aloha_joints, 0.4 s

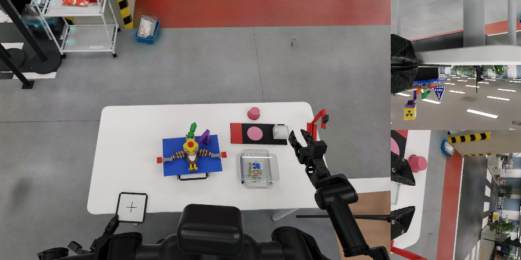R joints 25 -54 -20 -116 -55 18 -7, 523 -444 214, 95 4 -32, 6 -100 7, 35. L joints 3 66 -81 -70 149 -4 -90, 203 392 2, 89 -46 2, -1 1 100, 5. Camera 1 41 1280, 45 -2 -89, -3 -100 1
[0.050, 1.155, -1.409, -1.215, 2.602, -0.062, -1.564, 0.05, 0.435, -0.946, -0.341, -2.023, -0.951, 0.322, -0.125, 0.37]

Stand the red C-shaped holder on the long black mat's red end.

[0.077, 1.154, -1.369, -1.215, 2.585, -0.055, -1.552, 0.00, 0.358, -0.890, -0.331, -1.901, -0.925, 0.290, -0.108, 0.38]
